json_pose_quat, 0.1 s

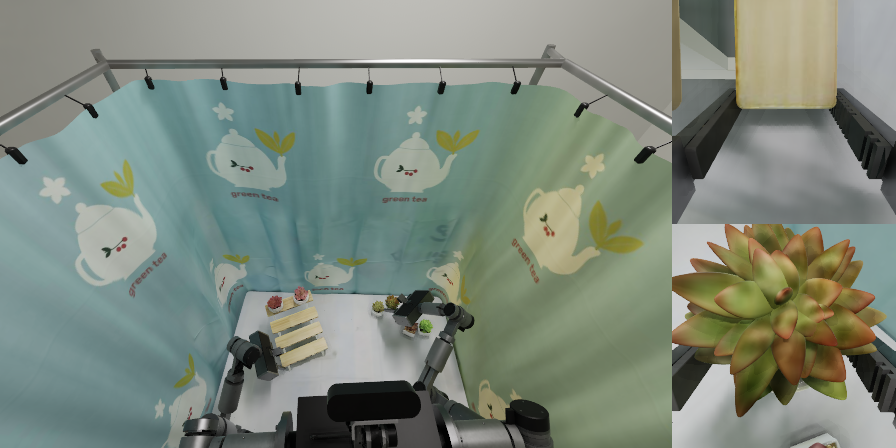R 503 -194 147, 48 46 -75, 68 -74 -1, 59. L 332 272 41, 12 -35 -93, -94 -35 1, 51. Camera -73 70 1250, 70 -3 -72, -5 -100 0
{"right": {"position": [0.503, -0.194, 0.147], "rotation": [0.135, -0.871, -0.338, -0.329], "gripper": 0.059}, "left": {"position": [0.332, 0.272, 0.041], "rotation": [0.109, 0.806, -0.561, 0.151], "gripper": 0.051}}

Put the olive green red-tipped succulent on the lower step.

{"right": {"position": [0.502, -0.187, 0.154], "rotation": [0.143, -0.865, -0.348, -0.332], "gripper": 0.046}, "left": {"gripper": 0.040}}
